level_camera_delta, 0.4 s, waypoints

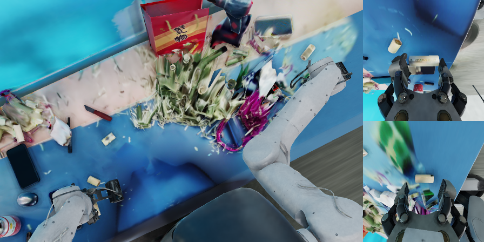R 469 1235 380, 16 98 7, 44 0 -90, 80. L -294 1213 -11, 0 100 1, 35 1 -94, 72. Camera 1276, 0 97 23, 100 0 0

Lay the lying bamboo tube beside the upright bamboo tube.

R500500500500500500499 L487510493500498500486
